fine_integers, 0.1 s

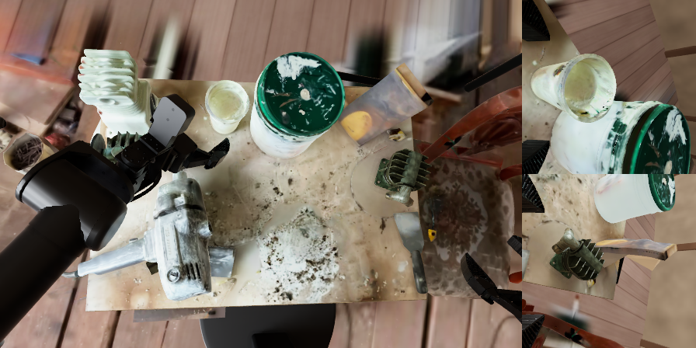R 258 -322 234, 77 25 -59, 29 -96 -3, 105. L 517 229 162, 57 -49 -66, -65 -76 0, 105. Camera 288 199 859, 17 -12 -98, -1 -99 12
25777,-32164,23434,-26468,-3697,-13342,10520,51681,22883,16250,24611,-9109,11192,10520

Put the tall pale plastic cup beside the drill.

25777,-32164,23434,-26468,-3697,-13342,10520,52225,22537,16099,24599,-9109,11317,10516
